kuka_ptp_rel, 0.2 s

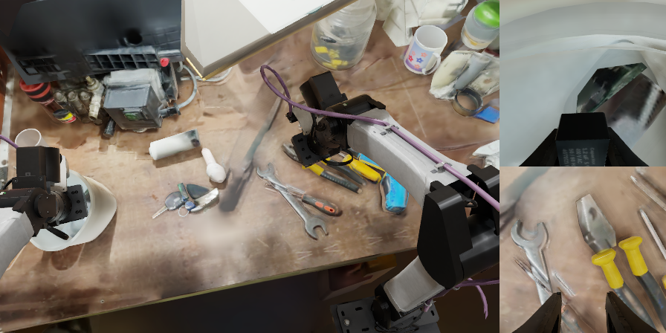R joints 13 95 70 -47 -2 -1, 353 -226 114, 28 10 -96, 25 -97 -3, 31. L joints -7 86 56 -37 -11 -9, 334 304 102, 38 15 -91, 10 -99 -12, 28. Camera -18 -19 857, 44 -9 -90, -20 -98 0

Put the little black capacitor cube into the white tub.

R: PTP_REL {A1 5.23, A2 1.41, A3 1.69, A4 -0.73, A5 1.62, A6 4.98}
R: GRIP(31.5)
L: PTP_REL {A1 -0.04, A2 -0.16, A3 -0.08, A4 0.11, A5 -0.07, A6 0.05}
L: GRIP(0.0)
